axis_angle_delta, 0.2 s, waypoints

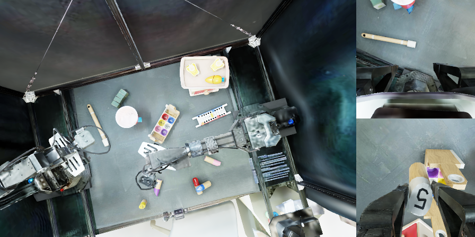R -4 -9 196, 1 -2 -100, 66 75 -1, 25. L 77 279 253, 5 -9 -99, -92 -39 -1, 60. Camera 41 -83 1002, 9 -3 -100, -25 -97 0

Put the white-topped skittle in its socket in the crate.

right position: 4.5 -1.6 -0.1; rotation: 0.05 -0.01 -1.00 19.5; gripper: 0.0
left rotation: 0.60 0.09 0.79 0.1
